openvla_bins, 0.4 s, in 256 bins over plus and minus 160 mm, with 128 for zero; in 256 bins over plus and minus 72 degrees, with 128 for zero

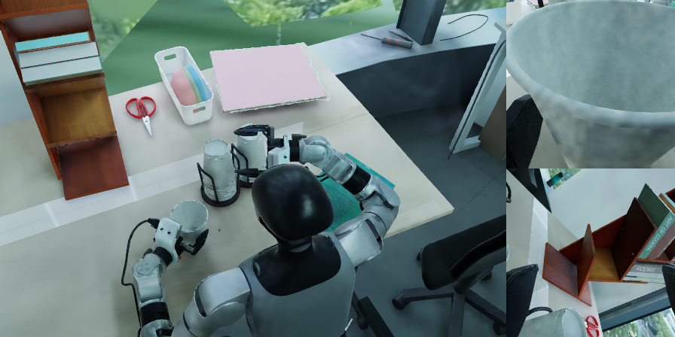R -31 -35 1111, -100 2 1, -2 -94 -33, 83. L -147 136 1230, 50 -55 67, 87 38 -33, 78. Camera 1117, 1 -63 -77

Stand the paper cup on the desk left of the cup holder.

128 128 128 119 128 128 255 127 133 133 128 127 127 214
